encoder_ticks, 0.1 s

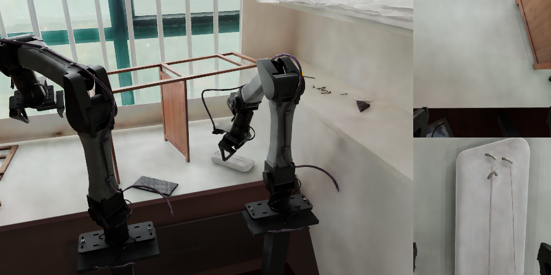R joints 3 97 53 -34 -9 -39, 322 -196 56, 21 17 -96, 68 -74 2, 89. L joints 41 88 100 -84 19 36, 271 405 303, 44 -5 -90, 2 -100 6, 90. Camera -728 187 728, 85 -23 -48, -26 -96 0
2082,3146,2656,1662,1941,1608,89,2516,3050,3190,1096,2262,2458,90

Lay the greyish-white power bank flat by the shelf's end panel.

2061,3142,2678,1634,1915,1580,90,2516,3050,3190,1096,2262,2458,90
